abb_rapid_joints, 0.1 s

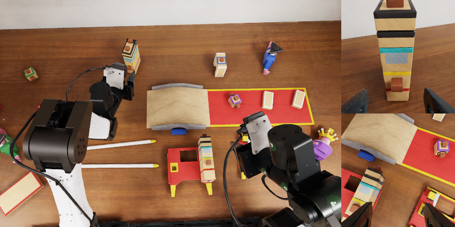R joints 23 42 42 -48 1 0, 215 -156 202, 60 25 -76, 39 -92 0, 50. L joints -7 126 47 65 10 4, 509 169 63, 93 -27 -26, -28 -96 0, 54. Camera 66 30 793, 36 -1 -93, -3 -100 0
T_ROB_R: MoveAbsJ [23.3,42.5,42.3,-48.4,0.5,0.2], vmax, fine, tool0;
T_ROB_R: g_MoveTo 49.9;
T_ROB_L: MoveAbsJ [-6.6,126.3,47.4,65.0,9.9,3.7], vmax, fine, tool0;
T_ROB_L: g_MoveTo 53.6;

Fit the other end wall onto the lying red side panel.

T_ROB_R: g_MoveTo 50.2;
T_ROB_L: MoveAbsJ [-7.0,129.0,52.1,63.2,9.6,3.2], vmax, fine, tool0;
T_ROB_L: g_MoveTo 53.1;
